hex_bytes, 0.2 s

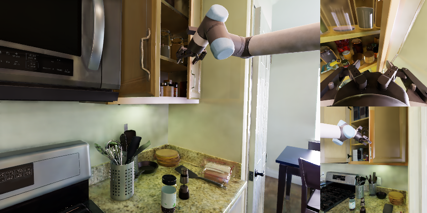R 134 -208 851, -27 42 86, 95 0 30, 85. Camera 494, 0 4 100, 100 -2 0

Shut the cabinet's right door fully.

82B79085A8148007F2000
